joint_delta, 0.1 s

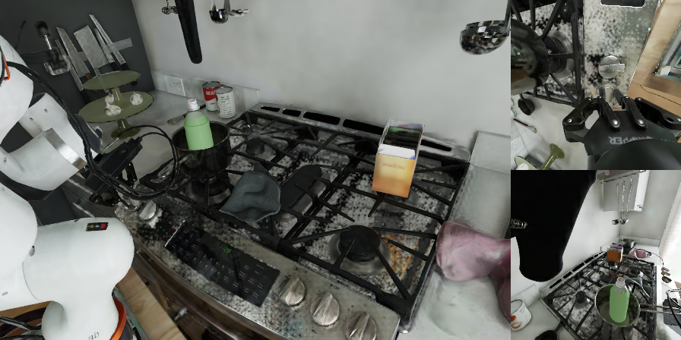R joints 60 -27 0 -168 -33 150 -16, 209 307 46, 33 6 -94, -92 -22 -33, 33. Camera 49 -482 589, 50 66 -56, 76 -65 -10

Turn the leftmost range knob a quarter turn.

R512485496497509495489521
